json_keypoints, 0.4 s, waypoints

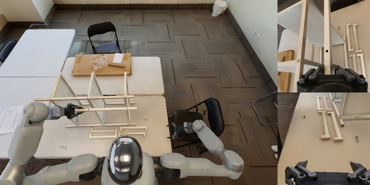R 318 -299 111, 8 76 -64, 100 -10 0, 102. L 334 309 510, 44 -44 -78, -88 -3 -48, 21. Camera -97 -46 1387, 55 -1 -84, -1 -100 1
{"right": {"points": [308.3, -390.7, 188.2, 257.0, -293.4, 110.7, 378.1, -305.3, 111.1]}, "left": {"points": [281.7, 361.9, 603.5, 316.3, 308.2, 499.8, 352.5, 309.5, 519.5]}}

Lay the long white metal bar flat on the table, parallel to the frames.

{"right": {"points": [308.2, -390.5, 188.3, 257.1, -293.3, 110.7, 378.0, -305.3, 111.2]}, "left": {"points": [278.9, 334.9, 459.7, 311.1, 281.5, 356.7, 329.6, 281.9, 364.2]}}
